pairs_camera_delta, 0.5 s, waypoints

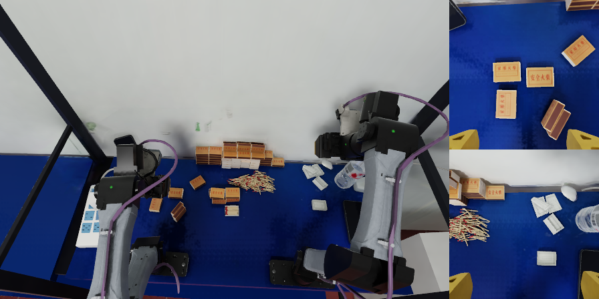R 305 -1 692, -2 9 100, 100 4 1, 68. L -213 101 749, 3 7 100, 100 7 -3, 53. Camera 881, 3 -56 -83

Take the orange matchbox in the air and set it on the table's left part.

R: position x=+0 y=+0 z=+0 grip=+1 | L: position x=+0 y=+1 z=-3 rotation rx=-1.0 ry=-0.3 rz=-0.3 grip=+1
